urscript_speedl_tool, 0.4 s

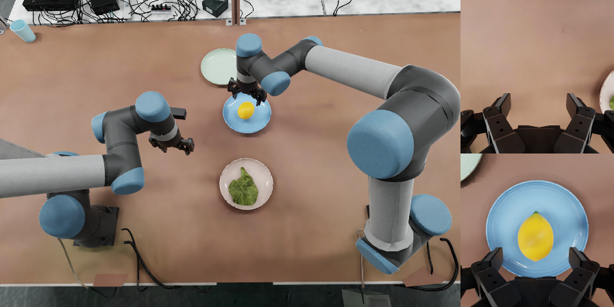R 34 911 594, 0 100 -1, 93 0 -36, 85. L -214 867 367, 0 100 0, 99 0 -14, 71. Camera 1024, -3 93 38, 100 3 0

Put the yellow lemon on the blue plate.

speedl(in_tool([0.001, 0.000, 0.002, 0.00, 0.00, 0.00]), a=5) # right
rq_move(1) # right
speedl(in_tool([0.000, 0.000, 0.000, 0.00, 0.00, 0.00]), a=5) # left
rq_move(41) # left
